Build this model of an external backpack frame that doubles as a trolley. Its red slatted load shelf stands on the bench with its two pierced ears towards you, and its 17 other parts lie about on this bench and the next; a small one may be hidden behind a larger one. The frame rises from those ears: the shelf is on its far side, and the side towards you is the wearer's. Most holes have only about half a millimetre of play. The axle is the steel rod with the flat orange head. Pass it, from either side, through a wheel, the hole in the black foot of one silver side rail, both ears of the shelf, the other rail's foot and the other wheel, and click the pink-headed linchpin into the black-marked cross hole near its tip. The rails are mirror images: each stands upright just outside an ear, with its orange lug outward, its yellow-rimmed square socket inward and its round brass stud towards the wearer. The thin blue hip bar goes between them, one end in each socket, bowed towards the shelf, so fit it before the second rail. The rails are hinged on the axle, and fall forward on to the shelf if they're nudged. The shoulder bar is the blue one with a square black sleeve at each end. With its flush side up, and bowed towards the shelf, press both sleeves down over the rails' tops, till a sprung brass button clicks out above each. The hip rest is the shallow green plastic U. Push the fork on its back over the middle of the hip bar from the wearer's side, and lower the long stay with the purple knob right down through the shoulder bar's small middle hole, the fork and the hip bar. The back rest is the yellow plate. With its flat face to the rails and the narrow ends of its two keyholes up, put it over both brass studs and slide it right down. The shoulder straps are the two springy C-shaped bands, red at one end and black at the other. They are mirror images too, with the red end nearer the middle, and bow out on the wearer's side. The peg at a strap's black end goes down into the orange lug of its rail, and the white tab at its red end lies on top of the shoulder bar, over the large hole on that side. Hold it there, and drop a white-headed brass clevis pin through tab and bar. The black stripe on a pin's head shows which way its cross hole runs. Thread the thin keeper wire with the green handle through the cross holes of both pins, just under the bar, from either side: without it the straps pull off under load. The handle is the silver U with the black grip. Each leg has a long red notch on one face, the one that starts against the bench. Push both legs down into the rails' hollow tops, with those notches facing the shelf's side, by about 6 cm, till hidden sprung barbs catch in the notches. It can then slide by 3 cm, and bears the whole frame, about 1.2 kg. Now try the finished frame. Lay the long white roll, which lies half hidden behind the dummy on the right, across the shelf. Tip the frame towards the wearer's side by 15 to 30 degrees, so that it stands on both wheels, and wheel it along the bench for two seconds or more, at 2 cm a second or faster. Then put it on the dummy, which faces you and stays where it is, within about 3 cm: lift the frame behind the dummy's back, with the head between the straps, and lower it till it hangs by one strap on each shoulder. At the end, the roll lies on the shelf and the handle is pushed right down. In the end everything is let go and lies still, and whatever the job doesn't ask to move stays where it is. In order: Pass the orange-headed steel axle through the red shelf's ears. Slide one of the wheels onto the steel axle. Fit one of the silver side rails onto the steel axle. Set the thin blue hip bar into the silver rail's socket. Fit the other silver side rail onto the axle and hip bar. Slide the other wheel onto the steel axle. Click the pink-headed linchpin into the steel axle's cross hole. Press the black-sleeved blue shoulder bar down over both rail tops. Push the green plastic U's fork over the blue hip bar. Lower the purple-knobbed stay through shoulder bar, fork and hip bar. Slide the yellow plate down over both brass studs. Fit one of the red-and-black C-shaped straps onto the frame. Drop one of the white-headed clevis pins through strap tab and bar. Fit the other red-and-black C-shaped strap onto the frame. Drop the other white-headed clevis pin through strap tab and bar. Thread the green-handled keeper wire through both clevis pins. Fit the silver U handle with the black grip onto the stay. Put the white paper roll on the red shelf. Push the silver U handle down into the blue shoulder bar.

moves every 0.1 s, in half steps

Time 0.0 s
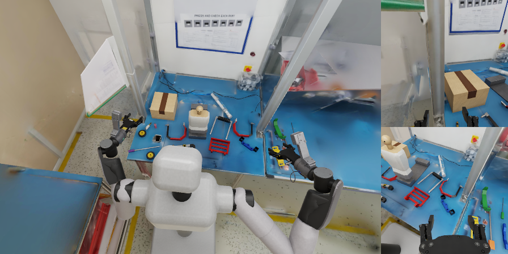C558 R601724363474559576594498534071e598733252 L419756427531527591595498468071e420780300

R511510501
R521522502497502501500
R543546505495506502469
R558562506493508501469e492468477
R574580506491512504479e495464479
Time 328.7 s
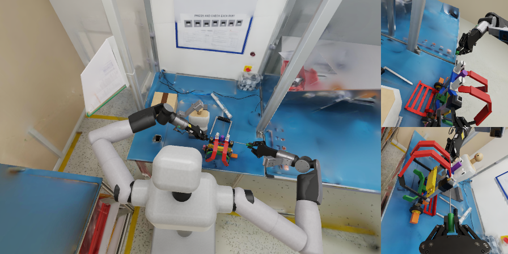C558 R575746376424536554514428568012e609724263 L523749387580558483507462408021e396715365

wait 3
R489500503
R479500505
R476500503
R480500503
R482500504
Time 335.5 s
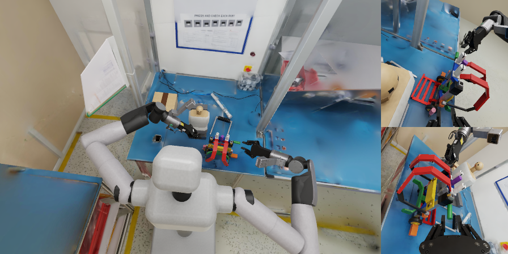C558 R566742374424536554514428568023e606727260 L513749389580558483508462408021e390714360

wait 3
R502502501e500502500
R503504504e501508503
R504510509504500502500e500518509
R508514515506500501500e501526514
R509518521506498501500e503532520
R506520526507498499500e503538529
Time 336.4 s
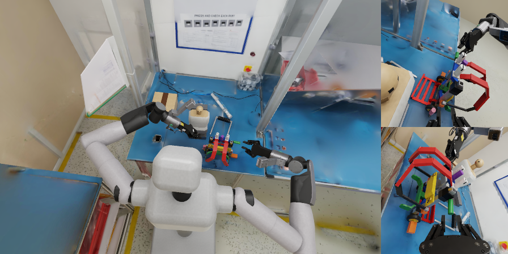C558 R568746377424534555514426565023e606732263 L513749389580558483508462408021e390714360

R503526531508496498500e503542533
R500528534510494499500e503544540
R497534539510492499500e505546550
R490538544509490496500e505544557
R485538549508488493500e506540565
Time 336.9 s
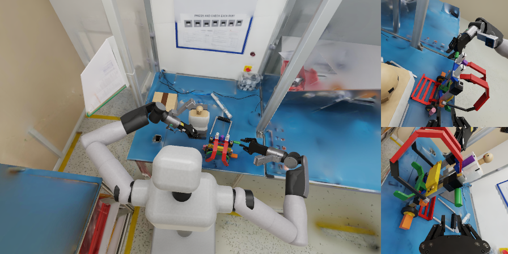C558 R568757386421533552507421561023e607742274 L513749389580558483508462408021e390714360

R480538550507486490500e506534569
R479538552509484487500e505530575
R476538553509482484500e506522578
R475538555508482481500e506514581
R479536555508482477500e505506580
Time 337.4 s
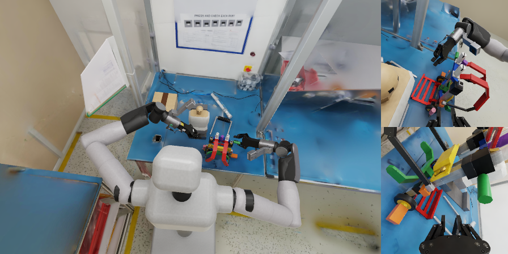C558 R562769398420542542486418556023e608748292 L513749389580558483508462408021e390714360

R486532551506482476500e506498578
R491530550505482473500e506490578
R499528547506482472500e505484571
R508524545506484472500e505478566
R516520543505486471500e504474559
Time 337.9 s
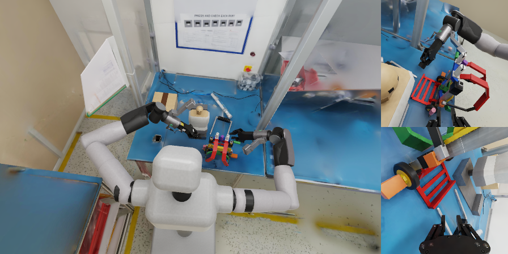C558 R561778407425558533461422550023e609746308 L513749389580558483508462408021e390714360

R522514539505488471500e504472552
R528510536505490471500e503472545
R531506531504492475500e503472536
R530502525502494479500e503474529
R527500521503496481500e504478522
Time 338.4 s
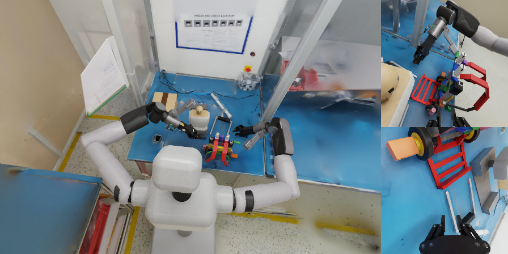C558 R569782415439574528439434543023e610740319 L513749389580558483508462408021e390714360

R521498516503498486500e503484515
R513498509502498492500e501490510
R506498506e500494504
hold
hold
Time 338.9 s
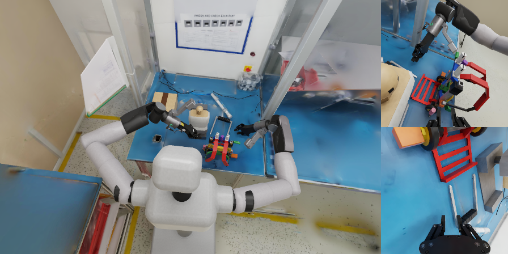C558 R571782417443577528435437542023e610737321 L513749389580558483508462408021e390714360

hold
hold
R499502502e501498503
R497508505499498493500e500492509
R498512512499496486500e499482518
R496512520500496479500e499474527
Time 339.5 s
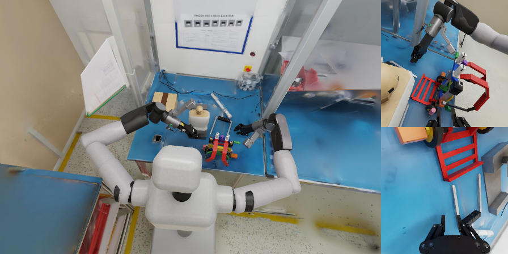C558 R571785419448581526430442541023e610735323 L513749389580558483508462408021e390714360

R502514526502494476500e499468531
R507512529502492471500e497462535
R518508530504494468500e498458533
R526502532506496467500e498454529
R532498529505496469500e498456524
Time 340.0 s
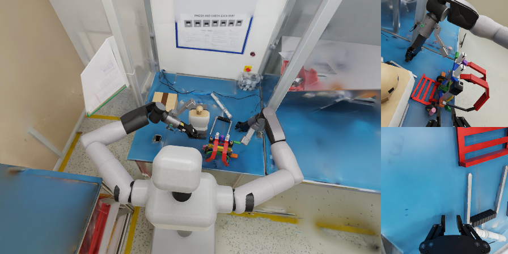C558 R576789425471592526415463537023e610726330 L513749389580558483508462408021e390714360

R534494525506496472500e498460520
R530492521505496478500e500468513
R518492512503498486500e498480508
R508494507e500492504
hold
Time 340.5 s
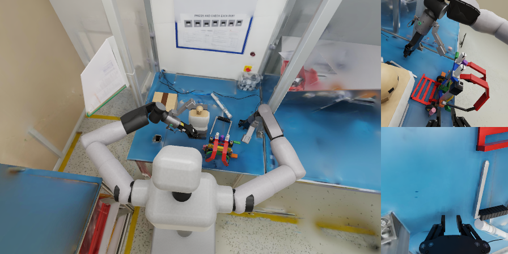C558 R582788428484594529410474534023e609720333 L513749389580558483508462408021e390714360

hold
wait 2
R489500503e497498505
R468500508496498498500e490490519
R443498513493494496500e479478539
R431494517494494490500e470466552
